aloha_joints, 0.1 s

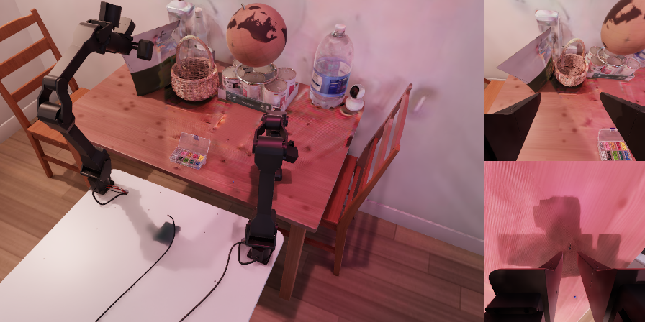R joints 17 103 66 -52 -1 83, 298 -209 40, 0 1 -100, -92 -40 -1, 20. L joints 4 75 91 -55 1 -1, 356 326 355, 78 4 -63, 7 -100 2, 86. Camera -538 -499 1019, 62 30 -72, 43 -90 0
[0.075, 1.302, 1.584, -0.958, 0.017, -0.011, 1.00, 0.293, 1.803, 1.144, -0.907, -0.013, 1.452, 0.23]

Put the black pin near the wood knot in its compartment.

[0.075, 1.302, 1.584, -0.958, 0.017, -0.011, 1.00, 0.294, 1.813, 1.128, -0.881, -0.013, 1.472, 0.23]
